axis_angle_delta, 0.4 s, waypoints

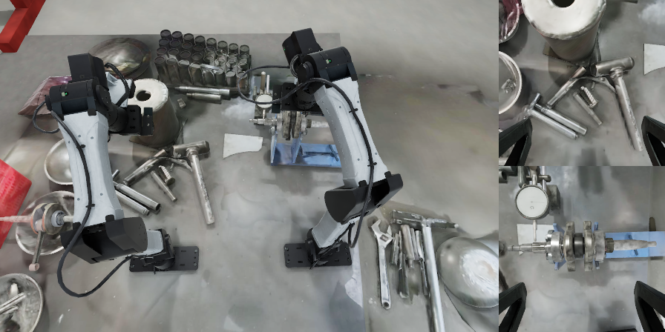R 314 -156 316, 41 -4 -91, -10 -100 0, 97. L 275 275 300, 44 0 -90, 0 -100 0, 98. Camera -169 -5 888, 48 -3 -88, -3 -100 1

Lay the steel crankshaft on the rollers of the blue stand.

right position: 0.1 0.0 -0.2; rotation: -0.25 0.96 -0.13 0.4; gripper: 9.8
left position: 0.0 0.0 0.0
